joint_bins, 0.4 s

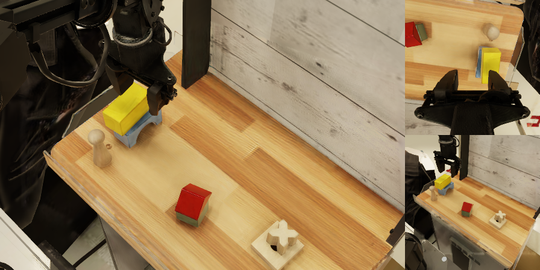R joints 27 7 22 1 60 17, 269 137 104, 0 0 -100, -15 99 0, 45. Camera 36 -185 591, 41 39 -83, 69 -72 0

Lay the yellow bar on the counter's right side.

138 148 124 131 113 138 208
